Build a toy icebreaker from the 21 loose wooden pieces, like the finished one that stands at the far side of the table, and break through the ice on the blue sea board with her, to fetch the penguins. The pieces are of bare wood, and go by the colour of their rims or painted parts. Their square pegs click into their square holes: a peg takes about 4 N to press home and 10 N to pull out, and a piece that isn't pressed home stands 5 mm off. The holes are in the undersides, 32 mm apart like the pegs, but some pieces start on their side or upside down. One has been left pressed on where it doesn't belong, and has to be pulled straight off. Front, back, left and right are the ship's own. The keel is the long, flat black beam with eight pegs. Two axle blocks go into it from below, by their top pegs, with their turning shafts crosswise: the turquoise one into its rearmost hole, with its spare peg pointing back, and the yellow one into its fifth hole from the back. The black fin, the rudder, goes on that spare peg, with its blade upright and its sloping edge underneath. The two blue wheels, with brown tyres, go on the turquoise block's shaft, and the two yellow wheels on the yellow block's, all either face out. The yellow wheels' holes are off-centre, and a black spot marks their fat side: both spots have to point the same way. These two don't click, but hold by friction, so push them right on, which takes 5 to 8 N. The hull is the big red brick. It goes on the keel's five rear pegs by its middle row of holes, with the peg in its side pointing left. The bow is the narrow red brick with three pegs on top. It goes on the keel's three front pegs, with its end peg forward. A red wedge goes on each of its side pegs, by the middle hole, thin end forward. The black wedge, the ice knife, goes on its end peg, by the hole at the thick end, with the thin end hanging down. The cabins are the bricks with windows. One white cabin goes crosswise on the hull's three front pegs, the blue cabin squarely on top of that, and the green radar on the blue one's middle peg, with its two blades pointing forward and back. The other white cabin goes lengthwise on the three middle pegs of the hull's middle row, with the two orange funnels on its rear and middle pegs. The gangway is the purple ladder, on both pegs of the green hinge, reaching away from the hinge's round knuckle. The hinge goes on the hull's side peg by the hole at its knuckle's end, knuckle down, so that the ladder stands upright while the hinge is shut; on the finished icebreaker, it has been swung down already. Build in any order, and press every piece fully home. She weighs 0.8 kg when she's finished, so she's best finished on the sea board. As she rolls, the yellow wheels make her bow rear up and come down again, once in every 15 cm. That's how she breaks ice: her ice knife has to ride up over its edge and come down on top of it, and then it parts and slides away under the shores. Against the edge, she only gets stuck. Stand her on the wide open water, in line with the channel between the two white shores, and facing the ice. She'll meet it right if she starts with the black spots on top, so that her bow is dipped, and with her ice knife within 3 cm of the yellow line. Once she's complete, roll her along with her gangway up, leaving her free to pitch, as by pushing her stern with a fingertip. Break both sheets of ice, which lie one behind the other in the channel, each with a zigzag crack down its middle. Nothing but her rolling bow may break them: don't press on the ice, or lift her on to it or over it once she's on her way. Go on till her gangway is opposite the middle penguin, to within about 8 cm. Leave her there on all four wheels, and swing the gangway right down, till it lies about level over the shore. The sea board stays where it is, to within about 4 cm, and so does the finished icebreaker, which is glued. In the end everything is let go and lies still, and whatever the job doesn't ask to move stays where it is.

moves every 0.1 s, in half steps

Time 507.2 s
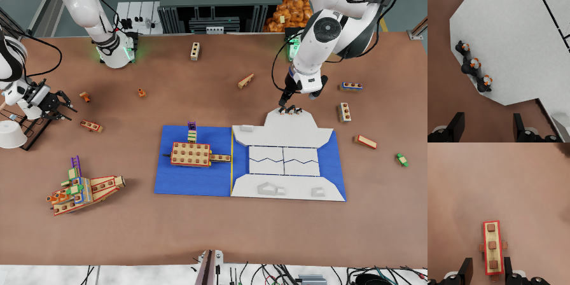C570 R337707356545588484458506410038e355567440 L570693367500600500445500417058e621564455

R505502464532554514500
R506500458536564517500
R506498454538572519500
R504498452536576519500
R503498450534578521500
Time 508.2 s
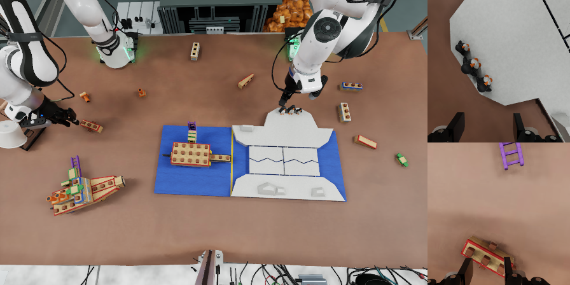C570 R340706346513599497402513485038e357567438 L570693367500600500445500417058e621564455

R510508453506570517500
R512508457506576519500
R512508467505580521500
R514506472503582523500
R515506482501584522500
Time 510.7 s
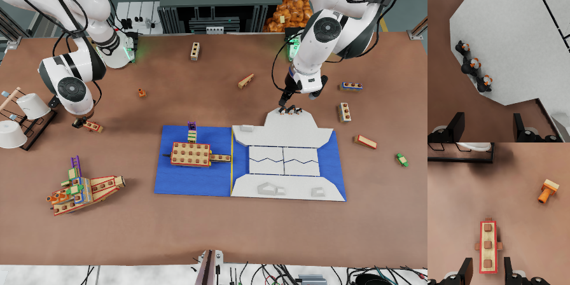C570 R352705353454587517535500594038e360569431 L570693367500600500445500417058e621564455

R498510486
R500510488
R501508490
R501504494
hold
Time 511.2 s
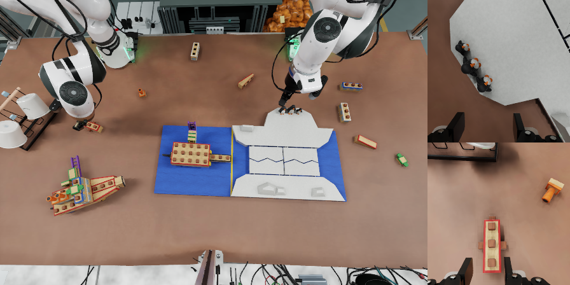C570 R352707351453587517534500594038e359570428 L570693367500600500445500417058e621564455

hold
R500496502
R500496502
R497496504
R497496504
R497496504
R497496504
R497496504
R489510507
R481524510
R472544514
R470558514
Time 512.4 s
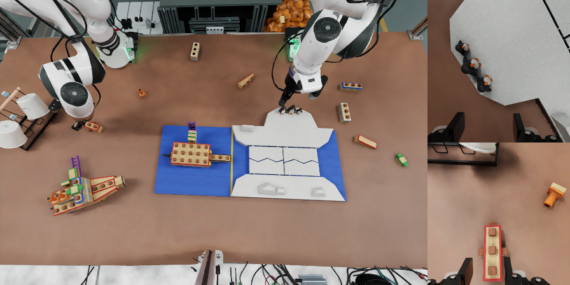C570 R349709352451586517534500594038e358571427 L570693367500600500445500417058e621564455

R478564511
R485566508499500492500
R491560505499500492500
R496552501499500492500
R498546502499500494500
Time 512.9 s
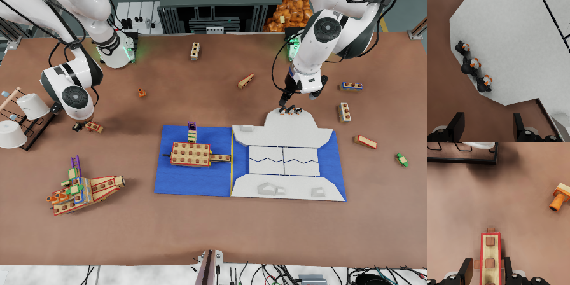C570 R344716354451585517534500594038e355572423 L570693367500600500445500417058e621564455

R502538500497500494500
R502536500497500494500
R502534500499500494500
R500534502499500494500
R500536502499500494500
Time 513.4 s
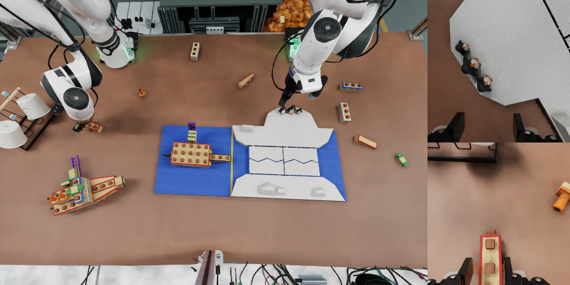C570 R343719354451585517534501594038e354573422 L570693367500600500445500417058e621564455

R504534501499500494500
R506530501499500494500
R508524499499500494500
R510520497499500494500
R510520497499500494500
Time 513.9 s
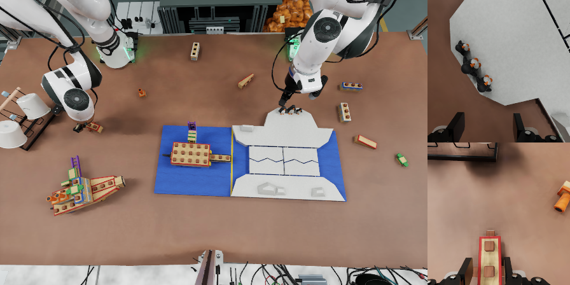C570 R342721355451586517534501594038e353574420 L570693367500600500445500417058e621564455

R510520497499500494500
R508518499499500494500e501504492
R504514501e503502494
R502506500
hold
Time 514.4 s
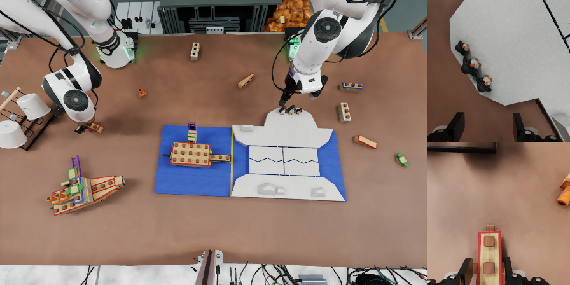C570 R343723354453587516534500594038e353575419 L570693367500600500445500417058e621564455

R504496501
R502496500
R500496502
R500496502
R500496502
R500496502
R500496502
R500496502
R502496502
R502496502500500500461
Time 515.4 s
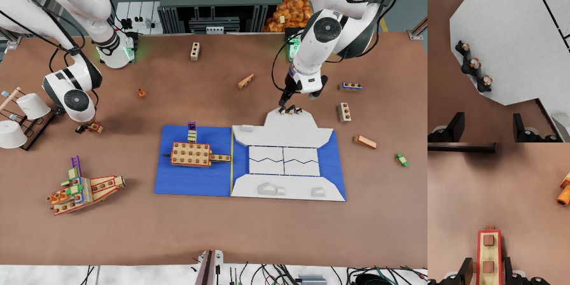C570 R343723354453587516534500594038e353575419 L570693367500600500445500417058e621564455

R500496500500500500461
R500496500500498500462
R500496502500498500477
R500498502500498500487
R500498502500500500487
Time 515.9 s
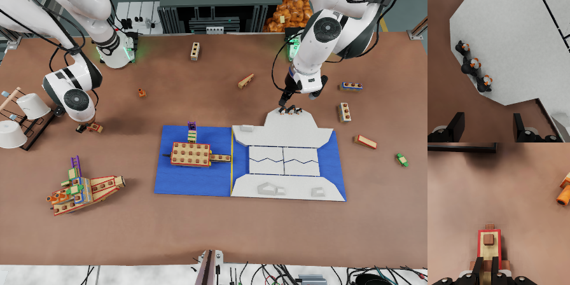C570 R343723354453587516534501594013e353575419 L570693367500600500445500417058e621564455

R500498502500500500487
hold
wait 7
R500490500 L493504505502508500494
R500480500 L487506510502514498494
R498464500 L471512522504532497495
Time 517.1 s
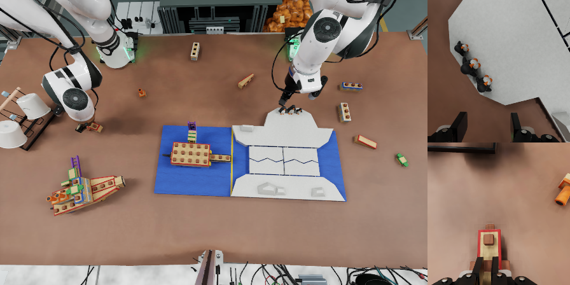C570 R343722354454587516534500594013e354574420 L570693367500600500443500418052e621564455

R498450500 L455520534507546495500
R498450502 L437530550511564493500
R495454505 L426538559513574494500
R495470507 L419546566515582492500
R495482509 L416548568517586492500
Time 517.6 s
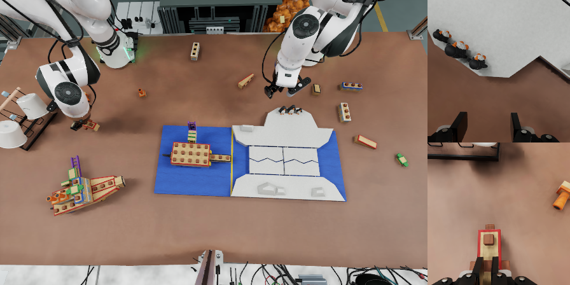C570 R344715353455588514533502594013e357571426 L560697378504600504414505449052e619564454

R497492510 L414548571519586494500
R497498510 L414546569521586495500
R497498508 L416546574521586497500
R497498506 L415546577523586497500
R497498504 L418546582524586499500
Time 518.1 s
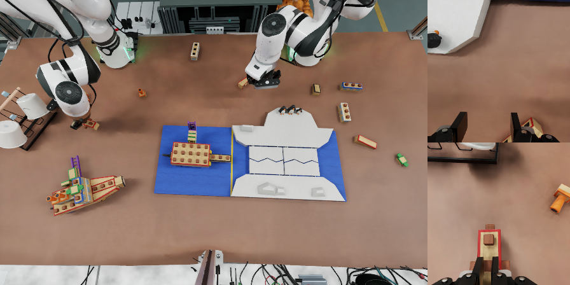C570 R343714354454587515533501594013e357571427 L548703392510599509401509503052e612565450

L420546586526586499500
L426544585526582501500
R499500496 L433542582526578501500
R501500496 L442538573524566501500
R501500494 L451534564522556501500
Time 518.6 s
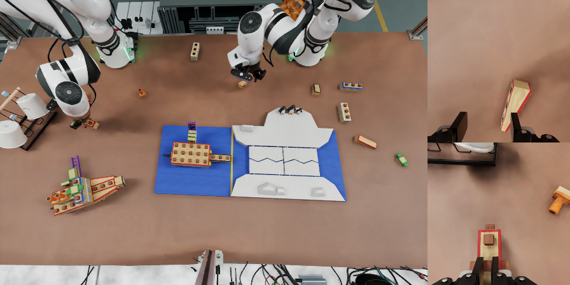C570 R343714355453587516534501594013e357571427 L539708406514598514413506549052e606567447

R503500496 L459528547518540500500
R503500496 L467524536516530500500
L473518523512518500500
L478514515510510499500
L478512511508504499500
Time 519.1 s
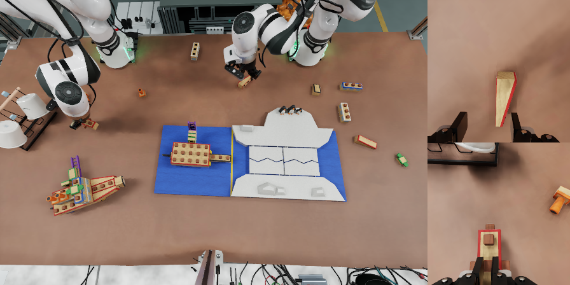C570 R343714354453587516533501594013e357571427 L536711411516597516424502565052e603567446

L481510510506502499500
L481510510506502499500
L481510510506502499500
L483510510506502499500
L487510506
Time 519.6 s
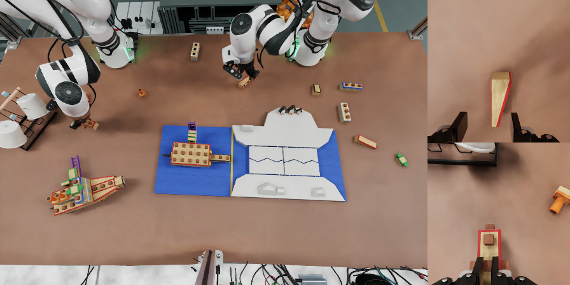C570 R343714354453587516534501594013e357571427 L534712413517597518425501566052e602568445

L492506503
hold
hold
L504496499
L504496499
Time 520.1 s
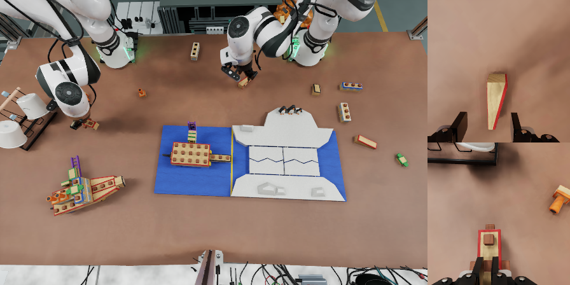C570 R343714354454587516534501594013e357571427 L533713413517597519425500566052e600569443

L504496499
L504496499
L504496499
L504496499
L504496499
L504496499
L505512505
L505528509
L506552515
L504568519
L500576518
L498574518
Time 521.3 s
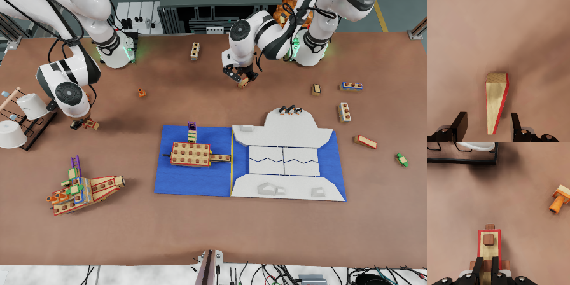C570 R343714354453587516534501594013e357571427 L535719415517596520425500566052e598570442

L496568514
L496558512
L497550508
L495540505
L497536506
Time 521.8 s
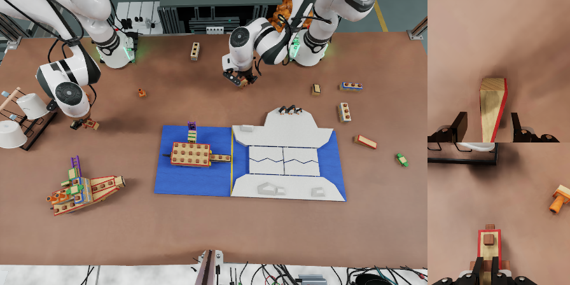C570 R343714354453587516534501594013e357571427 L535725416517596521425499566052e594572438

L497536506
L497538506
L499540506
L499536506
L499532504
